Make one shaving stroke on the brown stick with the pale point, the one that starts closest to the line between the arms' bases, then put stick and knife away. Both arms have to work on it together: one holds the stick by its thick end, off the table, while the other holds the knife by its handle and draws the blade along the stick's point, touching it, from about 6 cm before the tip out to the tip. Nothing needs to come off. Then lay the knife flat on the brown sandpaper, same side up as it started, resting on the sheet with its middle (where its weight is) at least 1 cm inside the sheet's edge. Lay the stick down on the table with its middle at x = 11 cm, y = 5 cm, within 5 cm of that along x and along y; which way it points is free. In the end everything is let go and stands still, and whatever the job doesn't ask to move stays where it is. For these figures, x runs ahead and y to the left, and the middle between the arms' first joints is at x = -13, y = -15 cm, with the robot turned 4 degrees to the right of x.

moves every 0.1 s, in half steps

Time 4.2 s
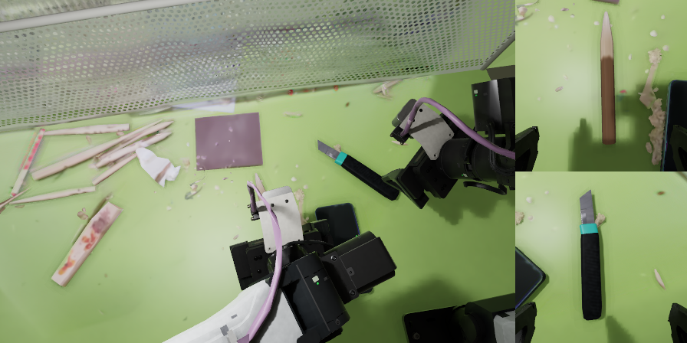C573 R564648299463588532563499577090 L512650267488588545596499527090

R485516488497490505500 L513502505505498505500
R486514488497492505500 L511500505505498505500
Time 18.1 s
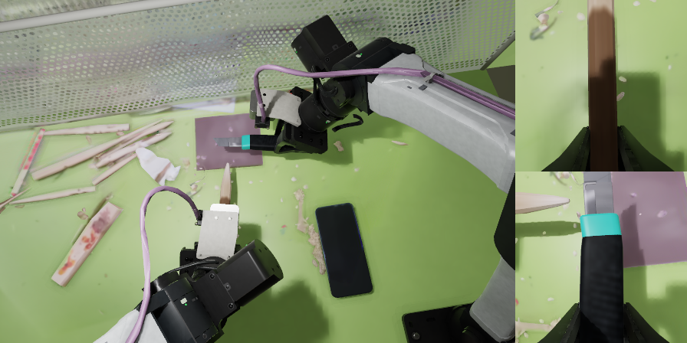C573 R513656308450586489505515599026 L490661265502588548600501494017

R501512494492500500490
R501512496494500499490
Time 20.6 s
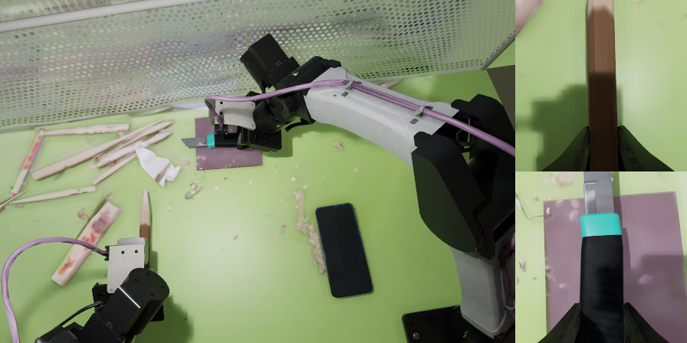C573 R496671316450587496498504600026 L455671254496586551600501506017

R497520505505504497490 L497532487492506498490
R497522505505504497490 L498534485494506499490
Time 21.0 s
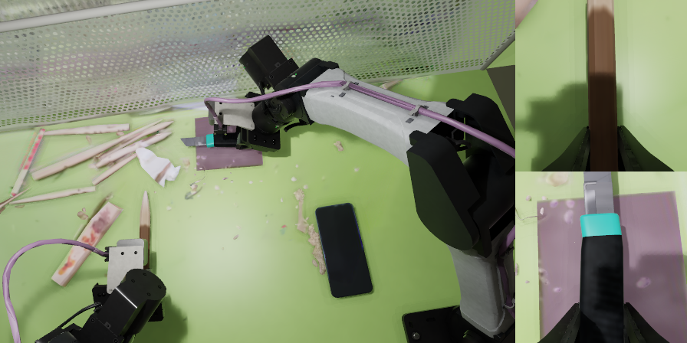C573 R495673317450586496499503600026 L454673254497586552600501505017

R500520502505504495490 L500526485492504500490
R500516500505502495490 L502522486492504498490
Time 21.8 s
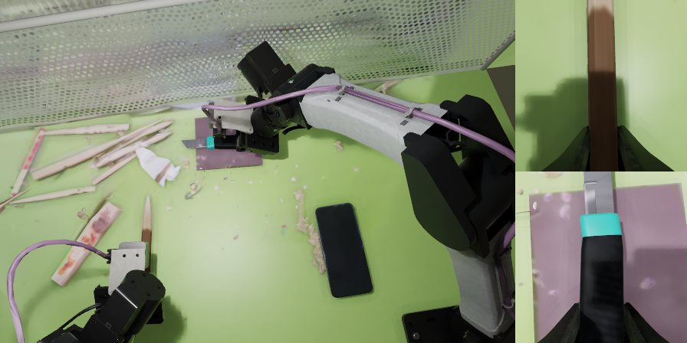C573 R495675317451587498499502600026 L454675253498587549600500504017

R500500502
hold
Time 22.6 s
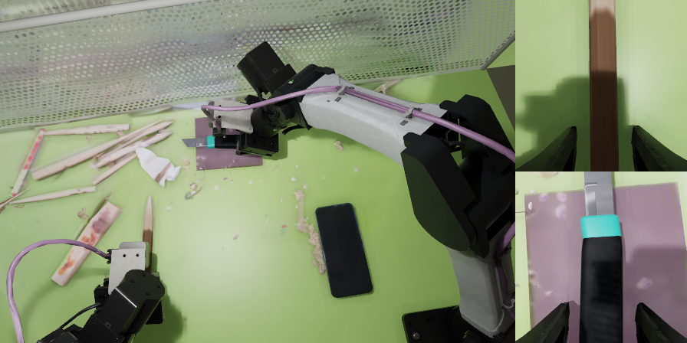C573 R495675317451587499500501600045 L454675253498587549600500503038

hold
hold
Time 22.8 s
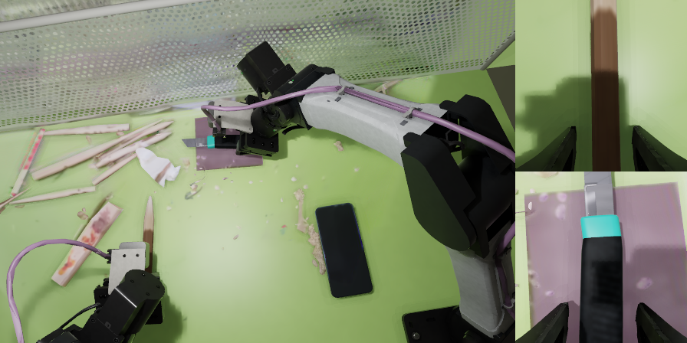C573 R495675317451587499500501600045 L454676253498587549600500503038

hold
R500488498 L500490498
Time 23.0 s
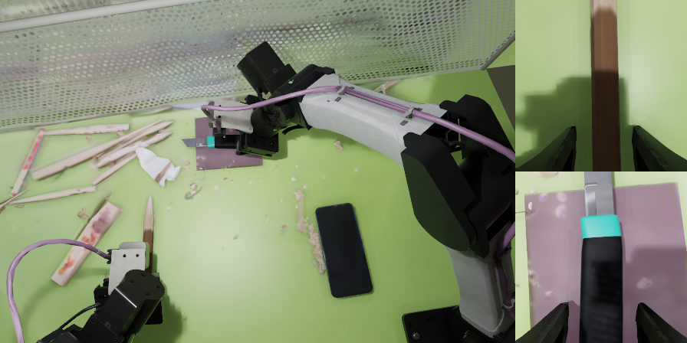C573 R495675317451587499500501600045 L454676253498587549600500503038

R500478498 L500480498
R502442499500500500510 L501444496500500500510
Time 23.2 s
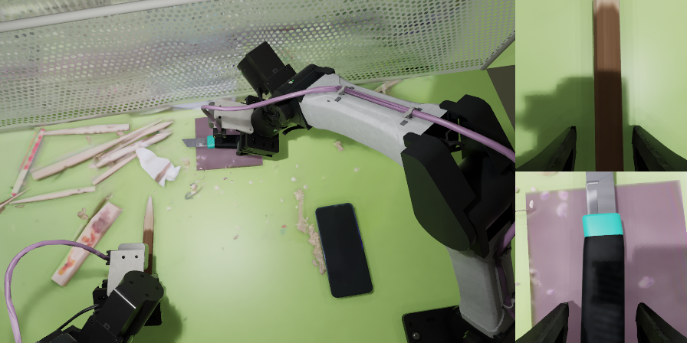C573 R496675317452588498500502600047 L453675252498588548600501503040

R504408501500500502510 L503410497500500500510
R507366506501500502518 L505378495502500500518
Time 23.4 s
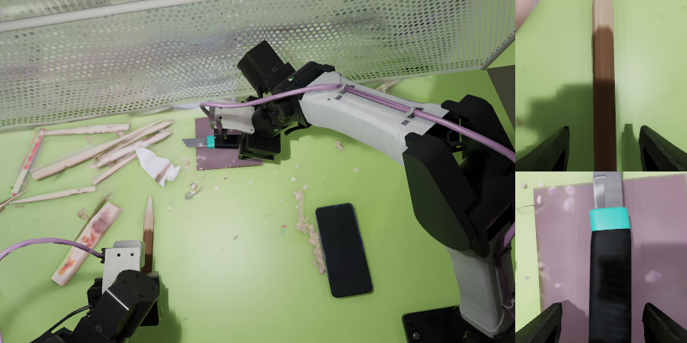C573 R496674316454589496500504600054 L454670253499587550600499503047

R510330509505500505513 L499372481497500503513
R508354508506500508513 L488418472492498506512
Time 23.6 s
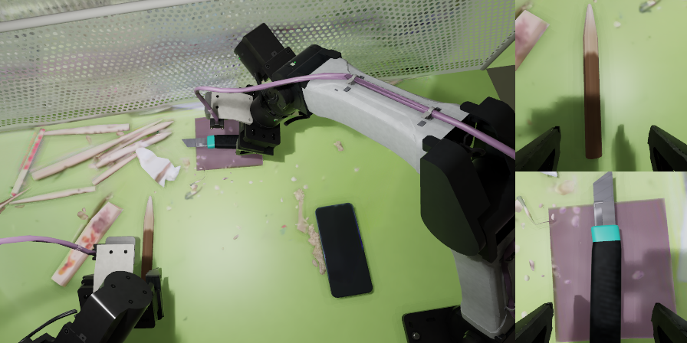C573 R495662317453588498500503600068 L457656254503585553600496501061

R512382501505498505506 L481448470491496510506
R518416494 L478464472491494510500
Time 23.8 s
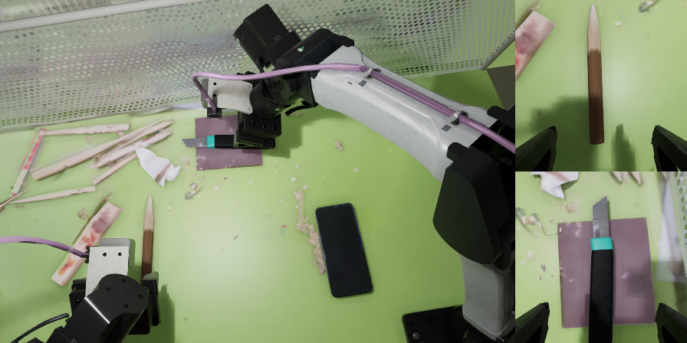C573 R495656317451587499499500600072 L456653252502586551600497501065

R517444496 L486466484496496507500
R512450501 L490468498501494502500
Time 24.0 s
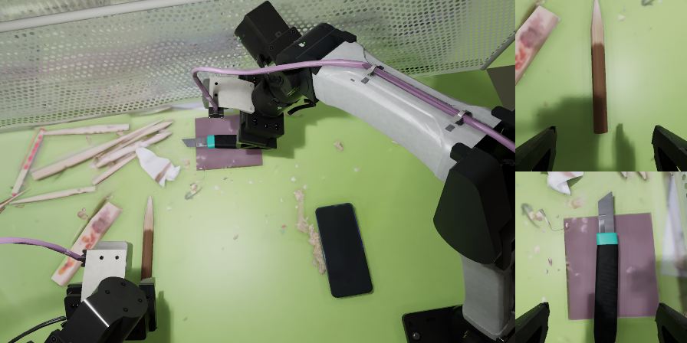C573 R497654316453588497499503600072 L455651250500588548600499501065

R509454504 L492482500503494503500
R505456505502502507500 L494484500503496503500
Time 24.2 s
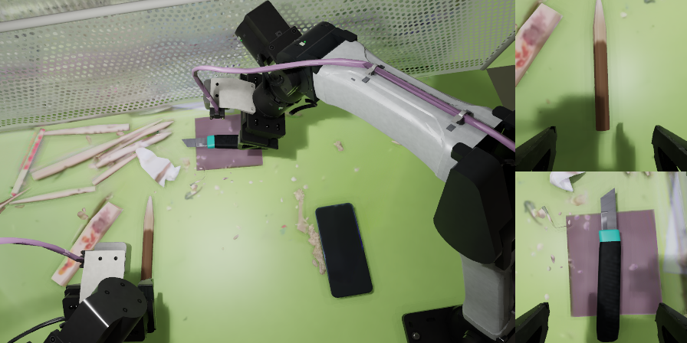C573 R497654316454589496499504600072 L455651249500588547600500501065

R502454509504502507500 L495484505506496501500
R502454509504502507500 L497482505506496501500
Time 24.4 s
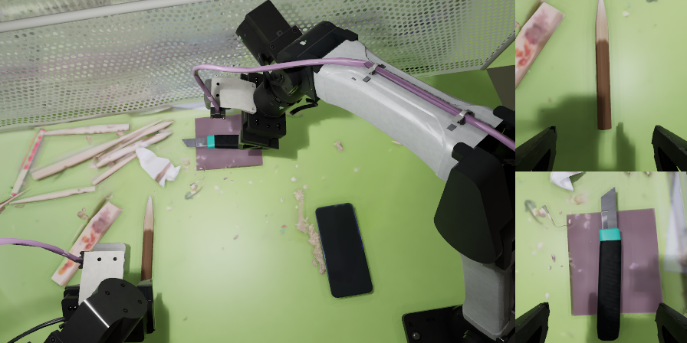C573 R497654316454589496499504600072 L454651249498588547600501502065

R500456508506502508500 L499484506506496500500
R499464506504500507500 L500488506
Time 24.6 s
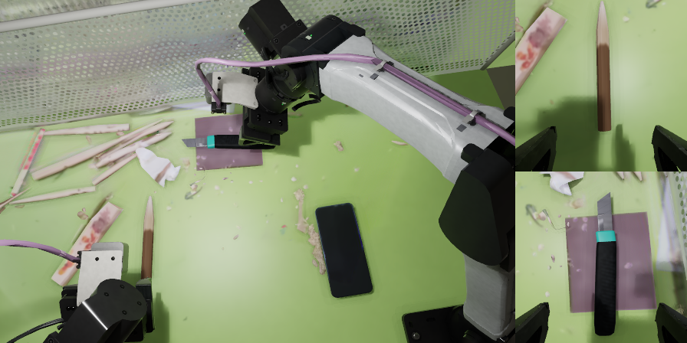C573 R498650317452588498499502600072 L454650250498587549600500503065

R498480501 L500494502
hold
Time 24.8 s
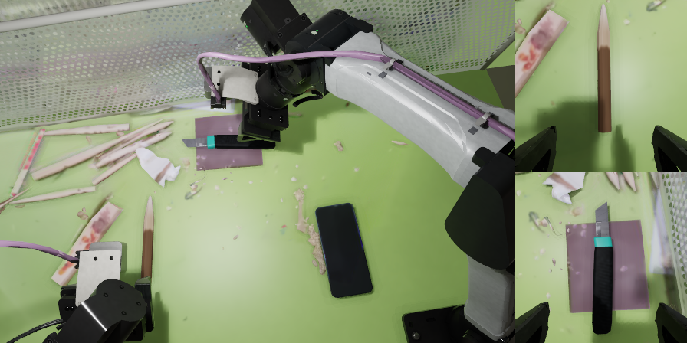C573 R497647317450587499499501600072 L454649250498587549600500504065

R500510498
R502512499
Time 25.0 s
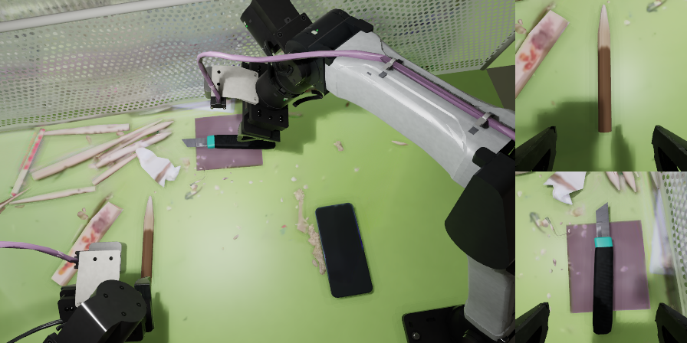C573 R497647317450587499499501600072 L454649250498587549600500504065

R502512499
R500512500
R502510500
R502510500
R502510500
R500510498
R500510498
R500510498
R500510498
R500510498
R500510498
R500510498
R500508498
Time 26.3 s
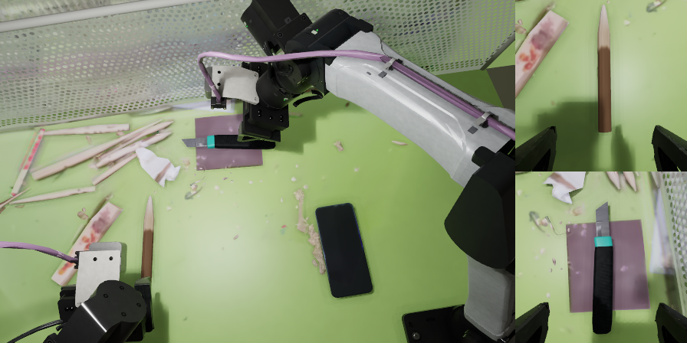C573 R497648317451587498499501600072 L454649250498587549600500504065

R500508498
R500504498
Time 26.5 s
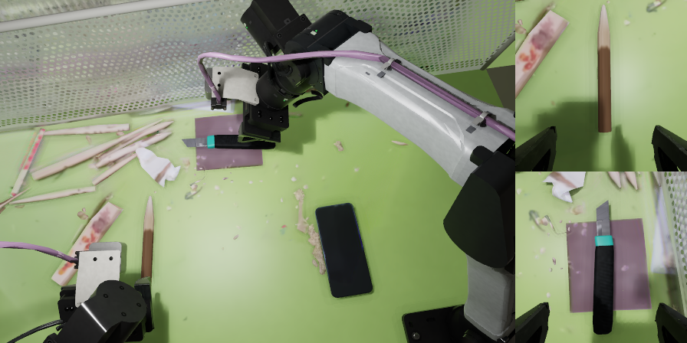C573 R497648317451587498499502600072 L454649250498587549600500504065

hold
hold
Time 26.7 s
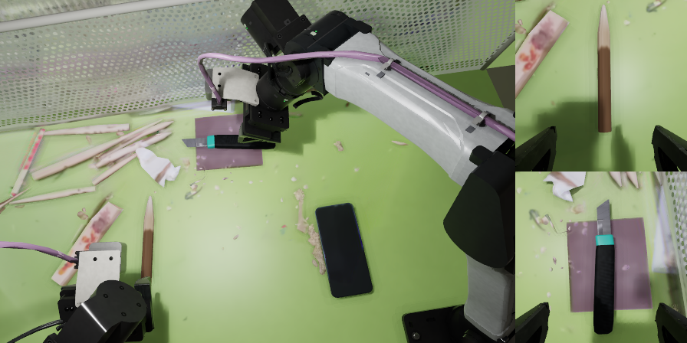C573 R497649317451587498499502600072 L454649250498587549600500504065

done
